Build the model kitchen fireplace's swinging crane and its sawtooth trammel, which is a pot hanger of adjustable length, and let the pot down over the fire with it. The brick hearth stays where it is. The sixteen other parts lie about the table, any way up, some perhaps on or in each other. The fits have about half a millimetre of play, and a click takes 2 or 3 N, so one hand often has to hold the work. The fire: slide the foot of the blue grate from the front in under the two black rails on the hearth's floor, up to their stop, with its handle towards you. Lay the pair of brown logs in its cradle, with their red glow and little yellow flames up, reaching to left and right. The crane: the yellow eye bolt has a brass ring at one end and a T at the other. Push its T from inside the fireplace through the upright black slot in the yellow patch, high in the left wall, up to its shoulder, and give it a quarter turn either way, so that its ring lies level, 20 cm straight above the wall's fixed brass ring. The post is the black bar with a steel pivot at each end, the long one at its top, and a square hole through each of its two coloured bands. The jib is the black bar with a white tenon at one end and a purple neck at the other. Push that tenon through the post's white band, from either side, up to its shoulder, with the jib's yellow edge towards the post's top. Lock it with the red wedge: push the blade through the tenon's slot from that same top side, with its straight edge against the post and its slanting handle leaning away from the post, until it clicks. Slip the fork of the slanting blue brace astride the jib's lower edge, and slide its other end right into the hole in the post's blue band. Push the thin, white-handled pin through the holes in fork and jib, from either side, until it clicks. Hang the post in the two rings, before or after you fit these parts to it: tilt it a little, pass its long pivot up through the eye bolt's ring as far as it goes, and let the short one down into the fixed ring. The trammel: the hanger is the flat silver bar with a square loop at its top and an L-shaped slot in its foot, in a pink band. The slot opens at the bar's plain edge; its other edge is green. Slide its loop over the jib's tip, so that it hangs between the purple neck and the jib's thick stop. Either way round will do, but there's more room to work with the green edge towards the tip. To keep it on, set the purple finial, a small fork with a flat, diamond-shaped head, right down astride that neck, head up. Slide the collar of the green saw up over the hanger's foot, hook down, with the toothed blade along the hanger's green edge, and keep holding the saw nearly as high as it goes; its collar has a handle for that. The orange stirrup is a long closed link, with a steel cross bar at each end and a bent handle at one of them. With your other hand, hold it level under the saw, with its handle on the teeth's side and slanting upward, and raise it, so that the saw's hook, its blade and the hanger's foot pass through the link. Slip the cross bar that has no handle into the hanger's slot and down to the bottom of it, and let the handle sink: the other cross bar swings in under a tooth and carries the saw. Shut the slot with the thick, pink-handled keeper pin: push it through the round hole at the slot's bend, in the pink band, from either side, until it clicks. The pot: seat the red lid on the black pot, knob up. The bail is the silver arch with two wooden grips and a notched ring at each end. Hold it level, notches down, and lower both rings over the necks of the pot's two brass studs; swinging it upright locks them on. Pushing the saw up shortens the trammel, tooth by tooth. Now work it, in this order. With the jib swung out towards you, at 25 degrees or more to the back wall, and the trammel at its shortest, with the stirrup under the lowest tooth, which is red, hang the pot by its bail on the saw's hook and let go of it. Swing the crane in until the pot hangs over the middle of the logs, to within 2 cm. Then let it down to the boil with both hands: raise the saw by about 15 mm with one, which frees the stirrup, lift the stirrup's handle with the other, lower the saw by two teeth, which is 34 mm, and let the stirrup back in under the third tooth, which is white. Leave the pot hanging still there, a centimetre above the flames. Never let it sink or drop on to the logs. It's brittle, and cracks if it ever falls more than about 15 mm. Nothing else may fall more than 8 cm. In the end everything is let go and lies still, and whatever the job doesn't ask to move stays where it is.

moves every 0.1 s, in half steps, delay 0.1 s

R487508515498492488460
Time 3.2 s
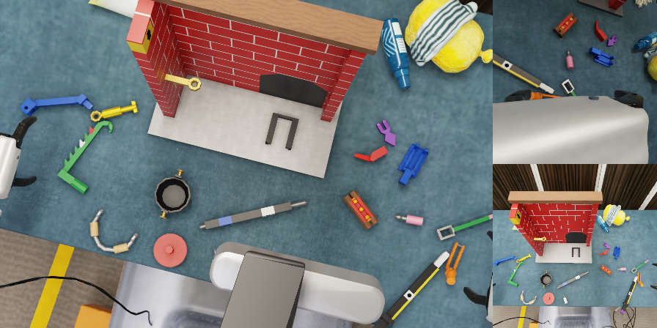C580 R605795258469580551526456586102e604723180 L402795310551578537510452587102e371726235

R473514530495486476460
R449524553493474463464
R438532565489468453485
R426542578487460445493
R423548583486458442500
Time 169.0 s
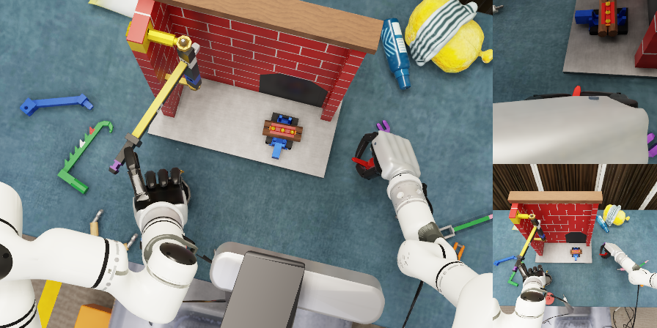C580 R557824308435576493510518598009e586723236 L456753299444497583496600500032e432672261

L489502494507502484500
L489502496506502489500
L494500501503502495494
L498500502500500500494
L496500503500500500486
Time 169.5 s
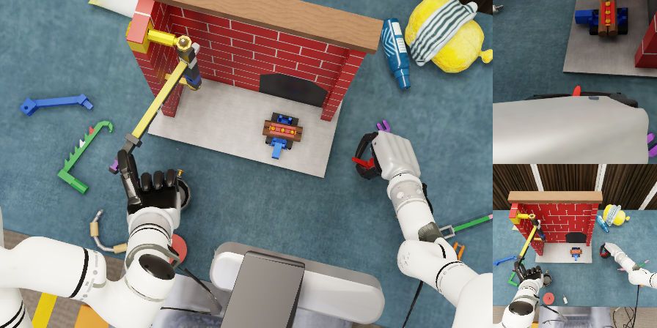C580 R557824308435576493510518598009e586723236 L454754298445498583503600504031e428671259

L497500505500498500489
L496500503500500500479
L498502500500500500484
L500502500500500498487
L500502500498500498487
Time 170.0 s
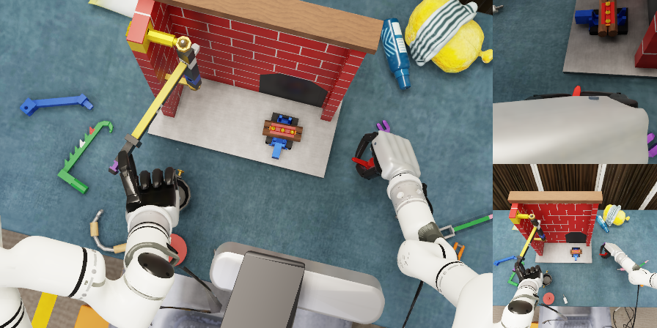C580 R557824308435576493510518598009e586723236 L454753299444498583503600505017e427671259

L500502500498500500487
hold
hold
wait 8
L496502501500504498490
L491502504498508498490
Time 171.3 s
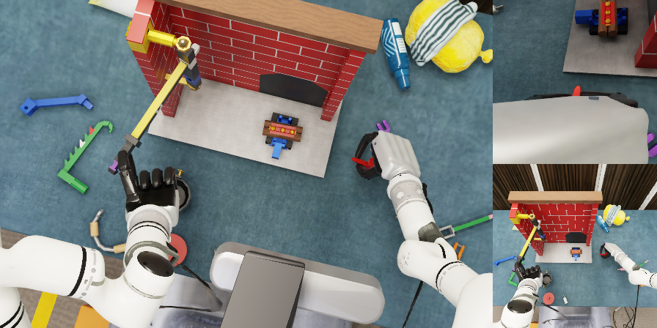C580 R557824308435576493510518598009e586723236 L454753299445498583503600504017e426671258

L482500510498516500490
L476500513498520500490
L473500518498520498490
L475500517500516498490
L478500514500514498490
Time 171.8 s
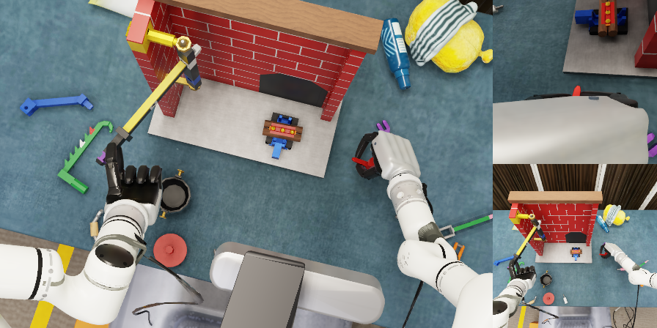C580 R557824308435576493510518598009e586723236 L449753303458499591503600502017e414669254

L487500509500508498490
L489500506500504498490
L489500508500508500490
L488500511500508500490
L489500508500506498490
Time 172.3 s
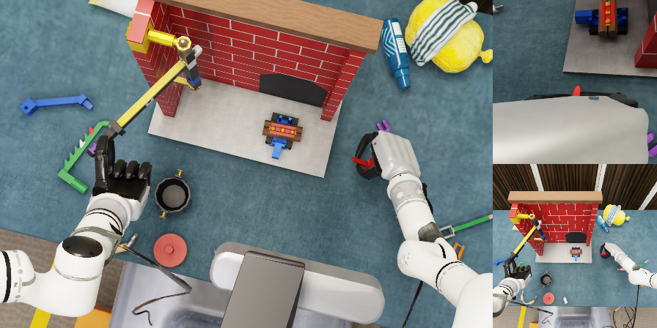C580 R557824308435576493510518598009e586723236 L446753305466500594503600501017e407668248

L489500508502506498490
L489500508502508500490
L493500505
L496500501
hold
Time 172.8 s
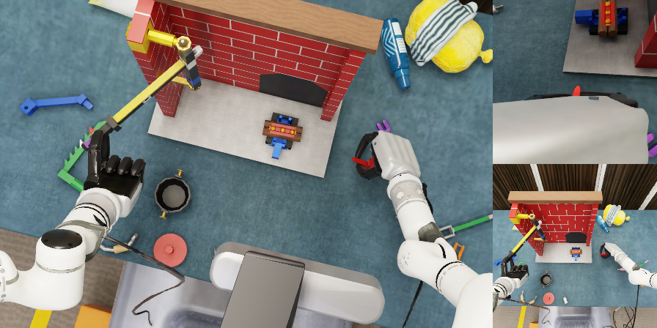C580 R557824308435576493510518598009e586723236 L445753307471500596504600501017e404667244

hold
L498500500500500500514
hold
hold
L500500500500500500493
L500500500500500500492
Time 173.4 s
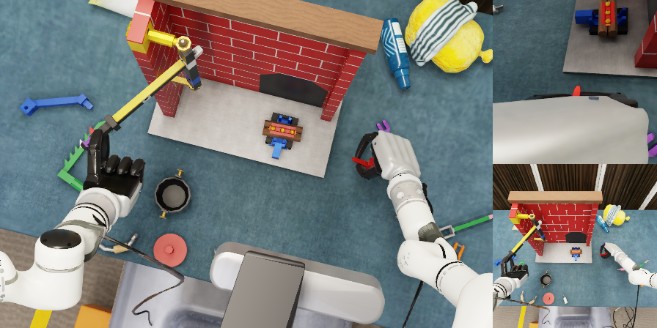C580 R557824308435576493510518598009e586723236 L444753307471500596504600501020e403667244

hold
hold
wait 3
L500500498500500500515
L501500496500500500515
L501500494500500500521
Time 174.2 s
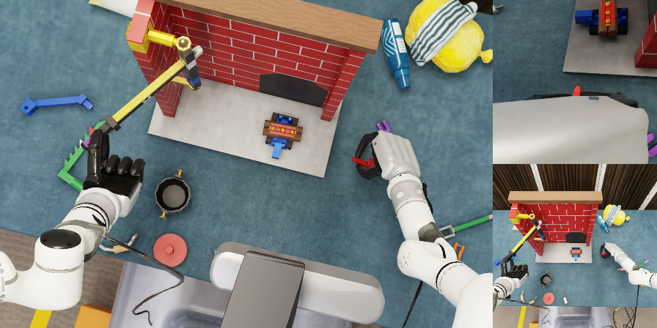C580 R557824308435576493510518598009e586723236 L444753307471500596504600501021e404667244

L501498494500500502517
L518496498502500502510
L537496501502500500505
L551496502
L552496504
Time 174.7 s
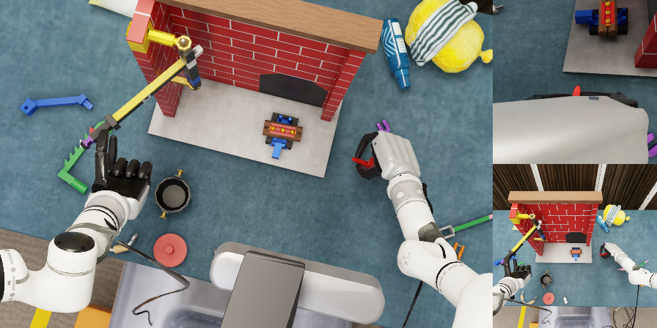C580 R557824308435576493510518598009e586723236 L449753306470501595504600501036e406668248

L543498502
L533496502
L516496501
L507496503
hold
